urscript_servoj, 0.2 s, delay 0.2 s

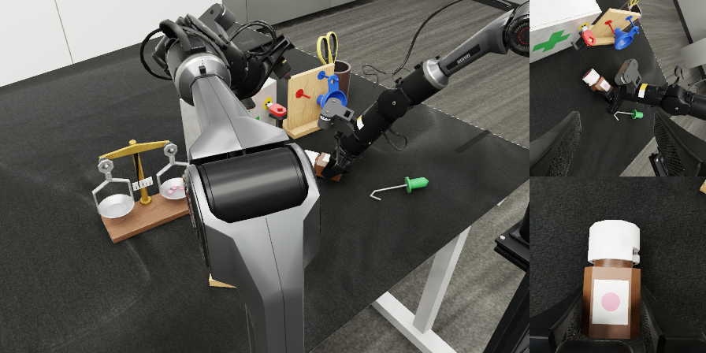R joints 22 106 -54 8 9 -15, 396 -179 29, 46 22 -86, 43 -90 0, 46. L joints -18 98 -93 -45 57 11, 372 31 313, 26 -76 -60, -42 -65 64, 66. Camera -143 470 685, 59 -50 -64, -65 -76 -1
servoj([0.3898, 1.8495, -0.9466, 0.1331, 0.1648, -0.2567]) # right
rq_move(145) # right
servoj([-0.3150, 1.7102, -1.6226, -0.7893, 0.9942, 0.1911]) # left
rq_move(98) # left

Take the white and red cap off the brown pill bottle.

servoj([0.3978, 1.7723, -0.9842, 0.0709, 0.2688, -0.1983]) # right
rq_move(172) # right
rq_move(96) # left
